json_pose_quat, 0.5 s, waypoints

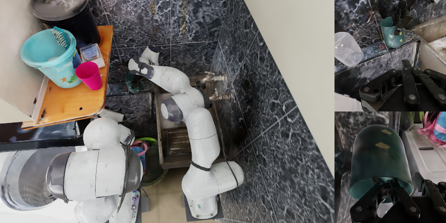R 707 149 285, -5 50 -86, -100 1 6, 40. L 461 212 363, 86 -19 -48, -31 -93 -19, 1. Camera -83 -37 1313, 47 -3 -88, -9 -100 -1
{"right": {"position": [0.707, 0.149, 0.285], "rotation": [0.164, -0.674, 0.690, 0.204], "gripper": 0.040}, "left": {"position": [0.461, 0.212, 0.363], "rotation": [0.002, -0.838, 0.188, -0.512], "gripper": 0.001}}

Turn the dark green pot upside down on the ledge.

{"right": {"position": [0.707, 0.072, 0.369], "rotation": [0.306, -0.542, 0.732, 0.277], "gripper": 0.062}, "left": {"rotation": [0.001, -0.838, 0.188, -0.512], "gripper": 0.000}}
